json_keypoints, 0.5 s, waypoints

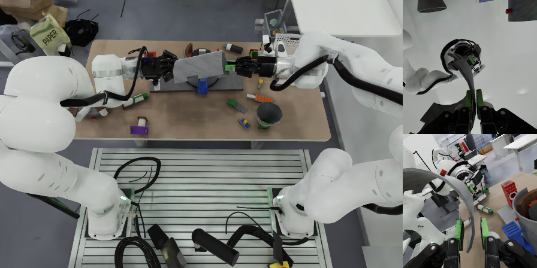R 436 -92 283, 10 99 -7, 91 -12 -40, 24. L 444 72 278, 4 -100 6, 99 4 10, 5. Camera -192 25 1009, 43 -2 -91, 0 -100 2
{"right": {"points": [423.5, -211.3, 292.3, 415.6, -89.6, 292.2, 455.6, -95.0, 274.8]}, "left": {"points": [439.7, 191.3, 270.2, 456.9, 72.2, 278.7, 431.8, 71.0, 276.3]}}

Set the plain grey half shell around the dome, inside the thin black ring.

{"right": {"points": [425.7, -196.5, 292.4, 429.0, -76.3, 286.5, 447.2, -78.8, 278.6]}, "left": {"points": [439.9, 191.3, 270.3, 454.6, 72.0, 278.5, 434.2, 71.1, 276.4]}}
